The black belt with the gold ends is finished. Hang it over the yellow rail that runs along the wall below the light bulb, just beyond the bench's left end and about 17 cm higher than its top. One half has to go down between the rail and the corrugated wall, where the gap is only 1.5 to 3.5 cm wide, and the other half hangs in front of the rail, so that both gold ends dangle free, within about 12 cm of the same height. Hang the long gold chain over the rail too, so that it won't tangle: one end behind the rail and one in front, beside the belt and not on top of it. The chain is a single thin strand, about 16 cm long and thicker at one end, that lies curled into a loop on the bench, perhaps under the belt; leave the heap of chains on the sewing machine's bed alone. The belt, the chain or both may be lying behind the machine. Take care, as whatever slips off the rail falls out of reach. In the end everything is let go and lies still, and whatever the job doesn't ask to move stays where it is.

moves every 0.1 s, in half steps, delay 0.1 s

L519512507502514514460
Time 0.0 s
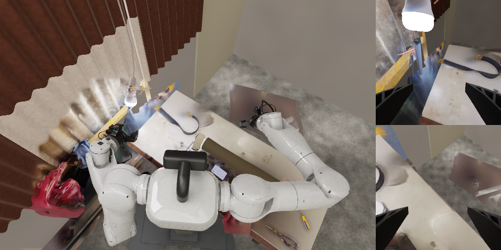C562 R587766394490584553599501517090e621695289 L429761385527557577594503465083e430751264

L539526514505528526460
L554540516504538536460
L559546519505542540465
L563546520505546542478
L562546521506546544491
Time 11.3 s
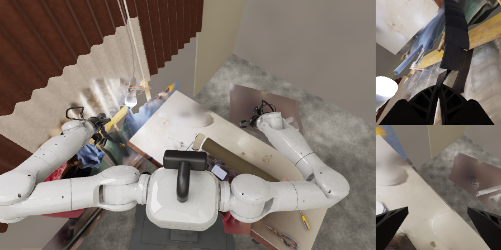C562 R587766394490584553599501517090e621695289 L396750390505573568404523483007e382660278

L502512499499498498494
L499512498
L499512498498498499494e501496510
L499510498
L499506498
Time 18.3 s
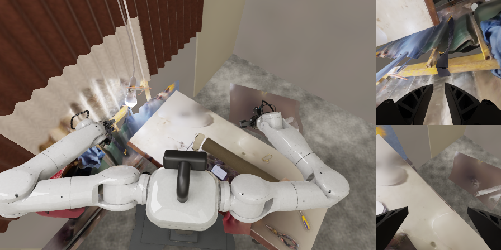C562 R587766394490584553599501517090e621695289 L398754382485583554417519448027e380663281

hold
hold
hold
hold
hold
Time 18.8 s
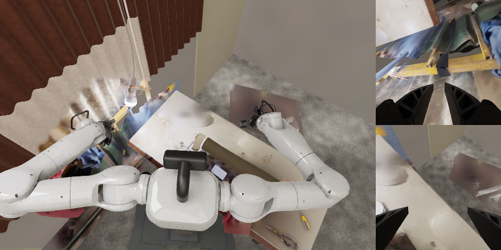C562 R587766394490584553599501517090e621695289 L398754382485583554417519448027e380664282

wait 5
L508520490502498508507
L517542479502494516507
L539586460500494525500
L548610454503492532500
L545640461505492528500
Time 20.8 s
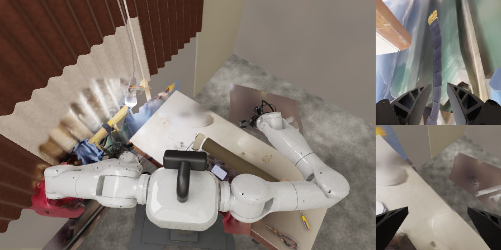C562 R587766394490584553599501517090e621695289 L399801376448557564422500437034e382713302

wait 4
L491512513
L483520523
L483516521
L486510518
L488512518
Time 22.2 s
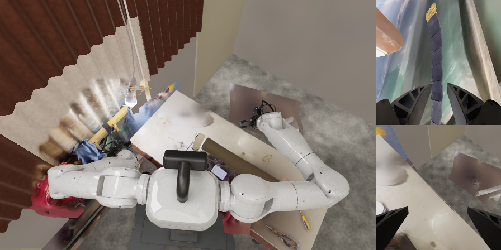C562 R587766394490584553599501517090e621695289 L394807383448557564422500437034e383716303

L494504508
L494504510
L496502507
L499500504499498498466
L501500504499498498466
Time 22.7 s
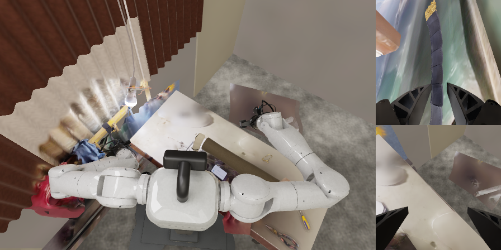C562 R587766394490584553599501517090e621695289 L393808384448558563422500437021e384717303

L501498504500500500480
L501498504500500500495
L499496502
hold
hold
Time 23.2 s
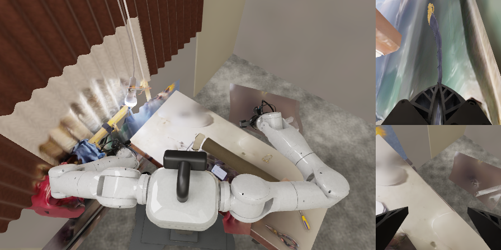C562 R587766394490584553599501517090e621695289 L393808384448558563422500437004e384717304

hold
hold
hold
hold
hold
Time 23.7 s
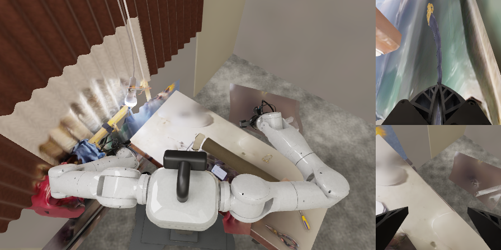C562 R587766394490584553599501517090e621695289 L393808384448558563422500437004e383716303

hold
hold
L504484501500504500497
L508468500498508499497
L509458502498510499497
L509456502498510499497
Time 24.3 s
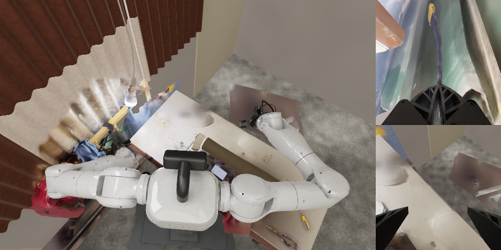C562 R587766394490584553599501517090e621695289 L395803384452559565420500440004e381711303

L507456504497514497497
L506456507495518495497
L500454508493522498497
L501454510493526498497
L499456511493526498497
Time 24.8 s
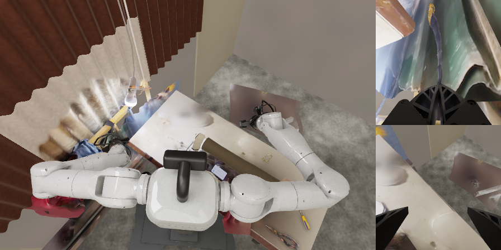C562 R587766394490584553599501517090e621695289 L397793385466565568410500456004e377698300

L496456509495524497497
L496472507498514499497
L492488502
L500500500
hold
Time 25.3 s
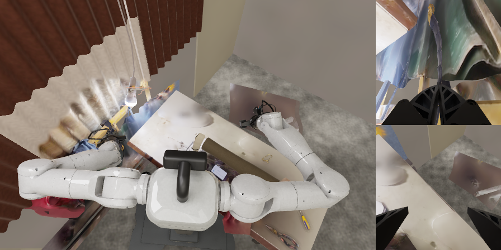C562 R587766394490584553599501517090e621695289 L396787386474567570406499465004e376687298

hold
hold
hold
hold
hold
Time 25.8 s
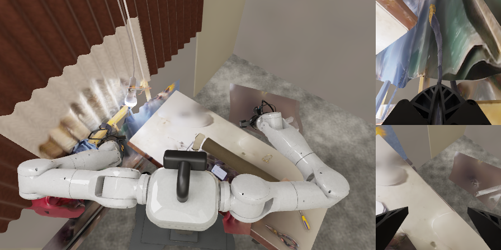C562 R587766394490584553599501517090e621695289 L396787386474567570406500466004e376687298

hold
hold
hold
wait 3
L500500500500500500529
L500500500500500500529
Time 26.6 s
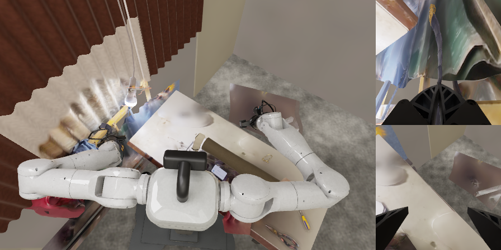C562 R587766394490584553599501517090e621695289 L397787386474567570406500466011e376687298

L500500500500500500521
hold
hold
hold
hold
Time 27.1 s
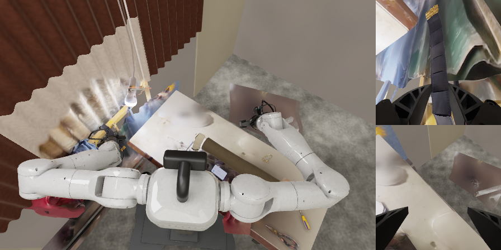C562 R587766394490584553599501517090e621695289 L397787386474567570406500466032e376686298

L505486486
L509474473
L513460455
L515454448
L514458451
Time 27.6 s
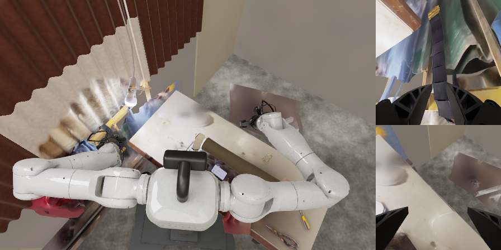C562 R587766394490584553599501517090e621695289 L399780380475566570406500466032e376680296

L511464458
L506480476
L501494489
L499500496
hold
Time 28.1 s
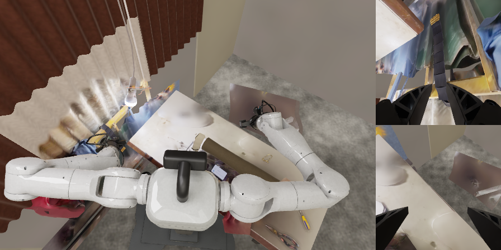C562 R587766394490584553599501517090e621695289 L401775375474567570406500466032e377673294

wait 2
R512516484495490495460 L522494506499506496500
R525534468490480492460 L546490517500512492500
R549560445480468487460 L582478536502520485500
R562574429474458482474 L607474544503526479500
R570582423471456479486 L628466552504530476500
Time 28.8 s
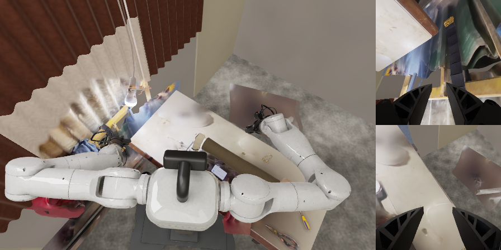C562 R594776385487591540591495541035e621694288 L416773379490569571403509478032e377675295

R568586422471454479500 L633464555504530476500
R566586422472452481500 L639462556505532474500
R565586420470452479500 L637462554503532472500
R563580425472456481500 L634462551503534472500
R556574431474458482500 L637458548505534472500
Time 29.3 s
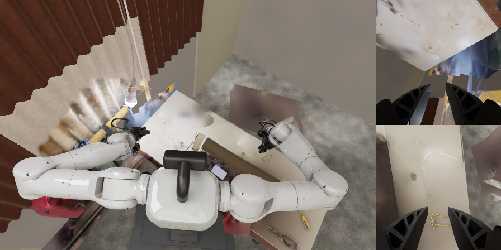C562 R611797365494599511563495577031e621696289 L450766390527567569405530507032e377688300

R543558445480468487500 L637458540504536470500
R528542459485478492500 L642456534504538468500
R516520481493490496500 L639456531504538470500e532602543
R504508493 L642454526504538468500e546608548
L640458518501540465500
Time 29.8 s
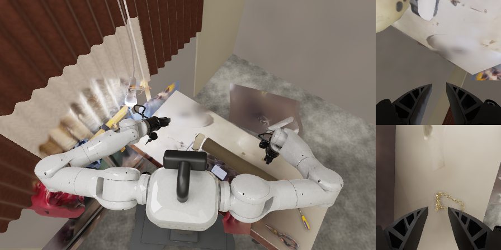C562 R618806357500600500549500587031e620698291 L485757396565555553424552539032e383708310

L639458514501542465500
L625452512502544462500
L616454502502548462500
L599458500503546464500
L596458497503546464500
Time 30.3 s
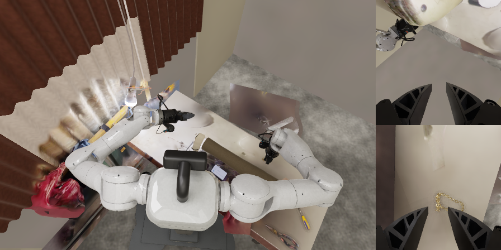C562 R618806357500600500549500587031e620698292 L516747396594528519467570563032e398725324

L574466499501536473500
L558474501501526479500
L530484502501512489500
L512494505
L503496503
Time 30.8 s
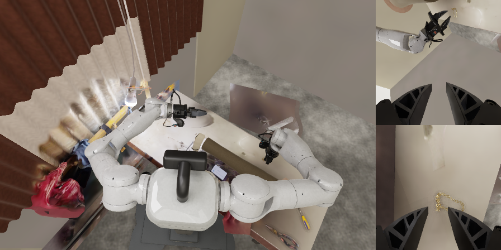C562 R618806357500600500549500587031e620698292 L527742395599513500491573567032e410728334

L502496501
L502496501
L502496501
L501496502
hold
hold
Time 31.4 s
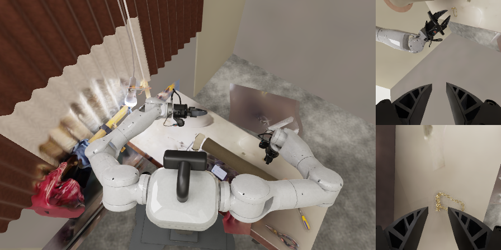C562 R618806357500600500549500587031e620699292 L527742395599513500491573567032e410728335

hold
R502518499
R502532499
R501536498
R500520500
R502516499
R501518502
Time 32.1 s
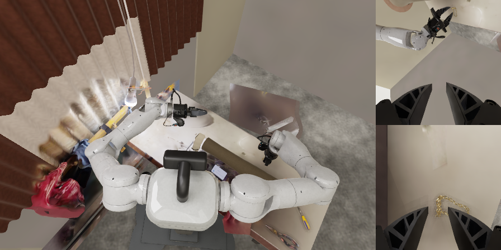C562 R618812357500600500549500587031e619701294 L527742395599513500491573567032e410728335

R500518500
R501514502
R501508502
R500508500
R500508500
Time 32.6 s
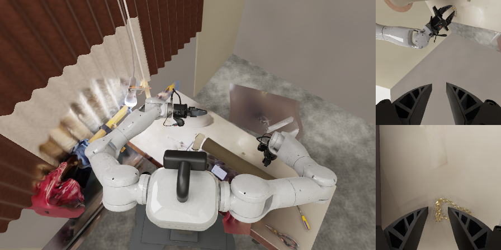C562 R618816356500600500549500587031e618703295 L527742395599513500491573567032e410728335

R500510500
R501510502
R499508502
R501504502500500500492
R498504501500500500492
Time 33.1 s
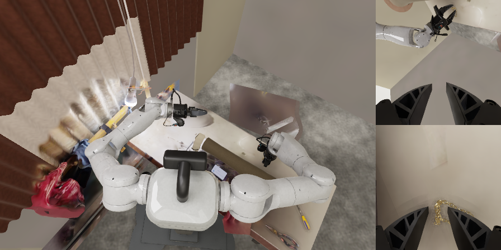C562 R618817357500600500549500587027e618703296 L527742395599513500491573567032e410728335

R497504497500500500484
R497504495500500500485
R496504493498498501488
R496504493498498501492
R497504495498500501492
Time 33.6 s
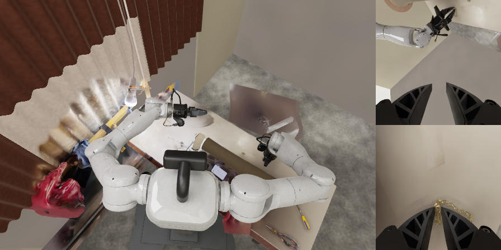C562 R619817357500600501548499587010e618703296 L527742395599513500491573567032e410728335

R497504495498500501495
R497504495
R497504495
R497504495
R497504495
R497504495
R497504495
R497504495
R497504495
R497504495
R497504495
R497504495
R497504495
R497504495
R497504495
R495496495
R493488498499500504491
R492466502500502508491
R497446511502504508491
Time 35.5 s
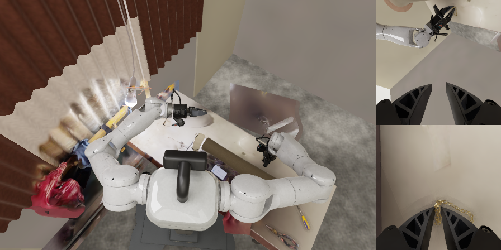C562 R617815355497600498549503587010e619702295 L527742395599513500491573567032e410728335

R489422522503506512491
R483408523502506516491
R475394532504508522491
R466388536503510526491
R455388547504512532491
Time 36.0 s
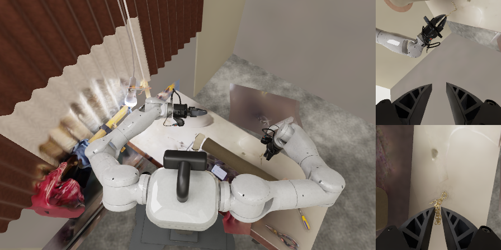C562 R610793359479598497553513584010e620697292 L527742395599513500491573567032e410728335

R444392552503512534491
R435400557502514539491
R422404565503516543491
R416412564502516545491
R408416564502516545491
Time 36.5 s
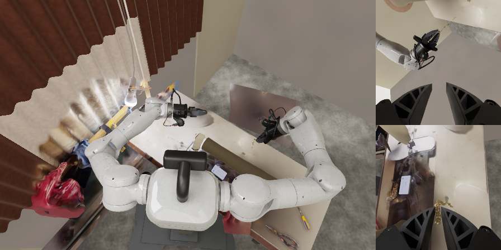C562 R590769372444583502554535577010e619696296 L527742395599513500491573567032e410728335

R400424560500516548491
R397426557500516548491
R396436553500516548491
R391438550500516548491
R389446542498516546491
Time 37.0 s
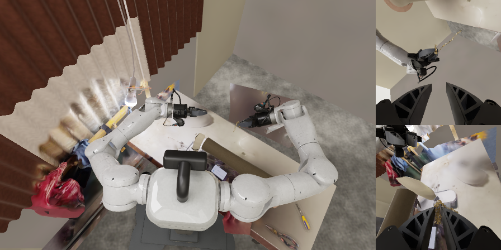C562 R563751386415551512544558569010e617700302 L527742395599513500491573567032e410728335

R388446539500514546491
R401456531500512539491
R410460528499510535491
R431468521499508527491
R446474517501506520491
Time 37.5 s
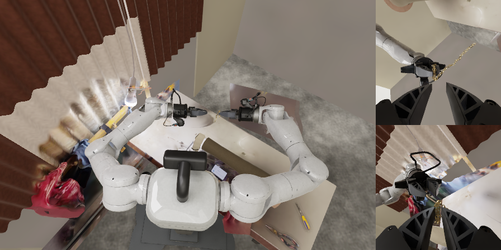C562 R539741393404519521528572563010e614707305 L527742395599513500491573567032e410728335

R468482513501504512491
R479488508502502506491
R493490506
R499492502
R501494504
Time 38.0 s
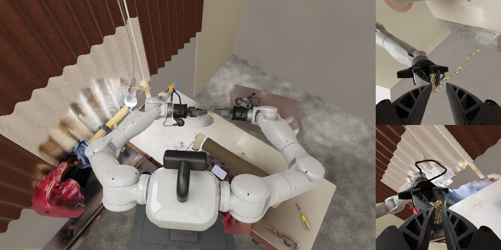C562 R534739394404513523525574563010e613709307 L527742395599513500491573567032e410728335

R501494504
R501494504
R501494504
R503496503
R503496503
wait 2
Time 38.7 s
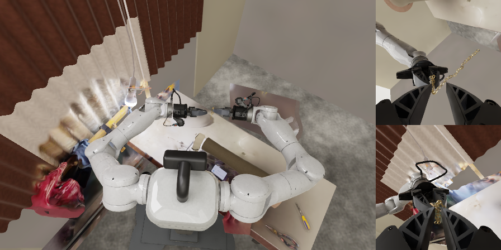C562 R534738395404513523525573563010e613709307 L527742395599513500491573567032e410728335

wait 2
R487504506 L500500500500500500493
R475506509 L500500500500500500493
R473504507
R476502504
R480502503
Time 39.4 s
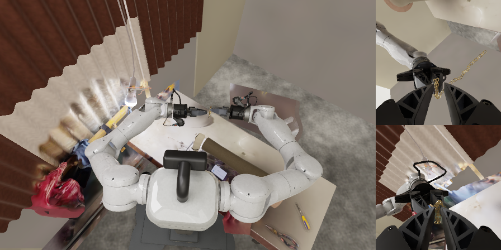C562 R530739397404514524526573563010e612710308 L527742395599513500491573567026e410728335

R482500501
R485500500
R485498500
R485498500
R485498498
